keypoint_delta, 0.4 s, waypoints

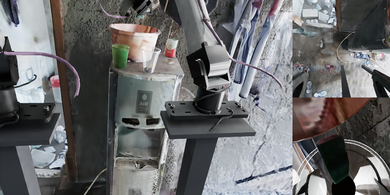R 6 60 956, 55 45 71, -50 -51 71, 62. L -370 -21 641, -5 88 47, 99 -2 15, 90. Camera 279, 3 46 89, 100 -7 0

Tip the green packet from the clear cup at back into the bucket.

R495498502522462503519479495 L500500500
